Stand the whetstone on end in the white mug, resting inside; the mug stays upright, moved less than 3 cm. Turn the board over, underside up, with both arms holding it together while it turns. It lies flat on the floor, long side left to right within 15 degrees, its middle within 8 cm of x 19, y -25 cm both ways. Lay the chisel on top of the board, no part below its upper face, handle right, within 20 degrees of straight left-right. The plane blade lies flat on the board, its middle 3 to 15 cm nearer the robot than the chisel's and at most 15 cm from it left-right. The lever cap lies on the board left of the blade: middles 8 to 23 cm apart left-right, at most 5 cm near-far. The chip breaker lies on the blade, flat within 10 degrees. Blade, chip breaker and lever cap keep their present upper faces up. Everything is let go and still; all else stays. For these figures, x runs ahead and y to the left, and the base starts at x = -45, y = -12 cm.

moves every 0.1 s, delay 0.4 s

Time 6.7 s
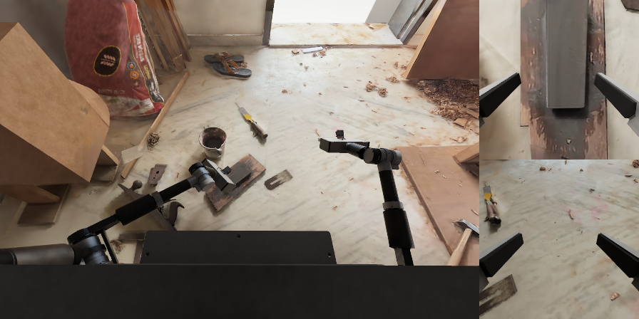C559 R601690392498570571600502501082e609648250 L488727358533590529567500426082e401642274 E500560

B497492501
hold
hold
hold
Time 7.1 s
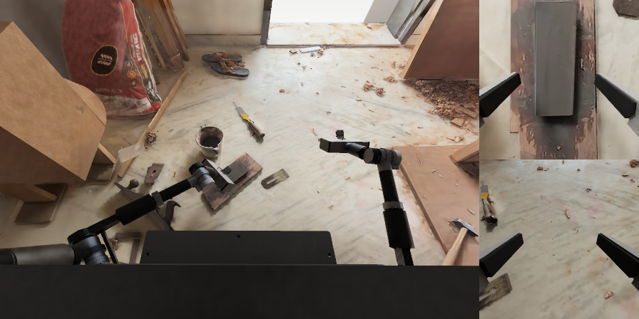C559 R603694393499570571600502500082e610651250 L490730360533590529566500425082e402645276 E500560

hold
L491499496e491502495
L476495488500497500500e475506485
L473494485500497500500e472506483
L486498492e485503491
L497501498
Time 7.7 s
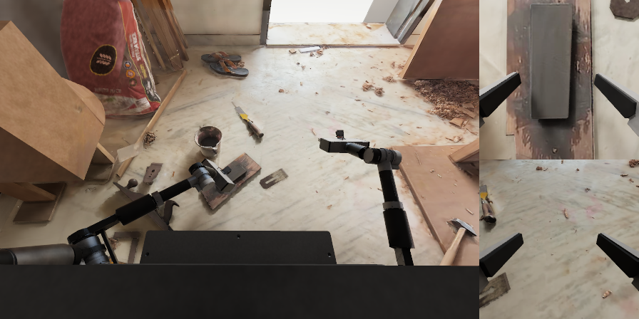C560 R596692389499570571600502500082e603650246 L482728356533590529566500425082e394644271 E500560

L499500500
hold
hold
L500502501500500500492
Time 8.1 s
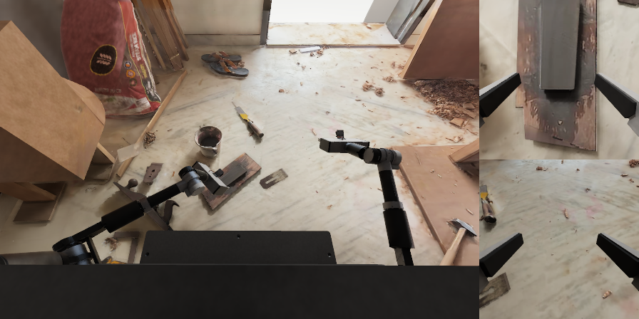C560 R596692389499570571600502500082e603650246 L474727352532590530568500427082e387645267 E500560

L499504501500501500492
L498503501
L499503501
L499504501500501500500e505502496
L498503501e504502496
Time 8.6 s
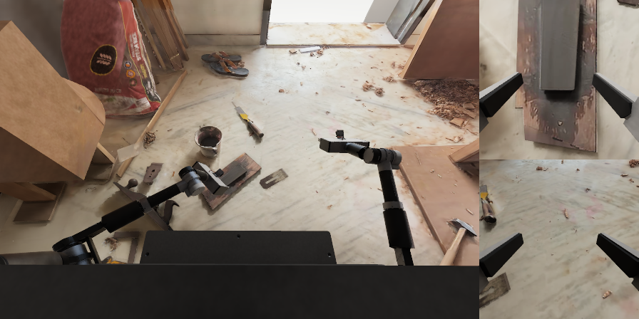C560 R596692389499570571600502500082e603650246 L474727352532590530568500426077e387645267 E500560

L500503501
L500504500
L500504500
L500504500
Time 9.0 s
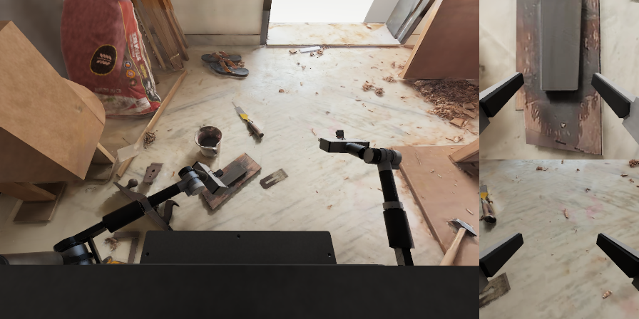C560 R596692389499570571600502500082e603650246 L473728352533590530566501425076e388645267 E500560

L500503500
L500502500
L500503500
L500504500
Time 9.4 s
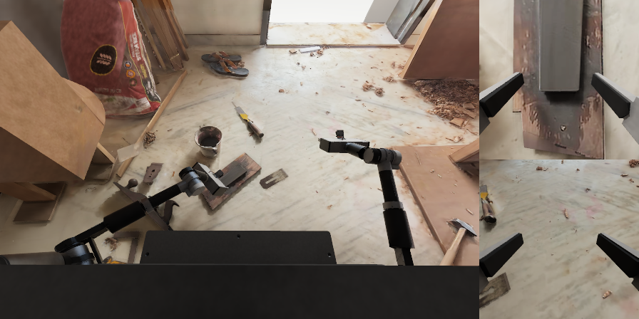C560 R596692389499570571600502500082e603650246 L474730352533590529567500425076e388645267 E500560

L499504500
L499503500
L500503500
L500503500
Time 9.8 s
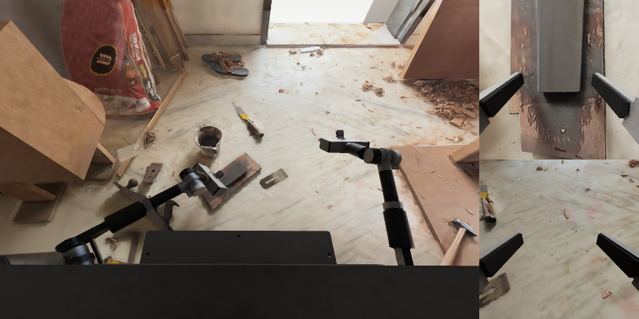C560 R596692389499570571600502500082e603650246 L474731352533590529567500425076e389645267 E500560

L500503500
L500504500
L500503500
L500502500
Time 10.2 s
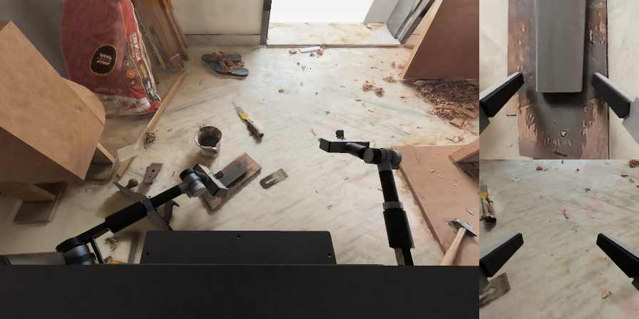C560 R596692389499570571600502500082e603650246 L474733352533590529567500425076e389645267 E500560

L500503501
L500504501
L500500500
L500500500
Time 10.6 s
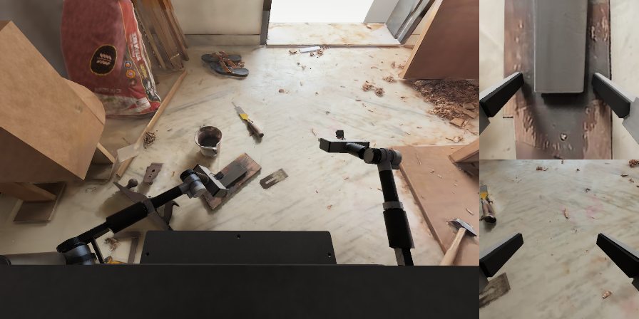C560 R596692389499570571600502500082e603650246 L474734352533590529567500425076e389646267 E500560

hold
L500499500
L499499499
hold
